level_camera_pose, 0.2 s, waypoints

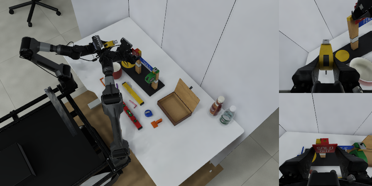R -23 1063 918, 67 51 55, 65 -2 -76, 61. L -189 1097 1014, 75 35 56, 37 48 -80, 30. Camera 1291, 0 85 52, 100 0 0
R494766480567551555565498424061 L453774504575535556537548420030

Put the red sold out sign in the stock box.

R497765472565554553564497423020 L454774502575535557540545420000
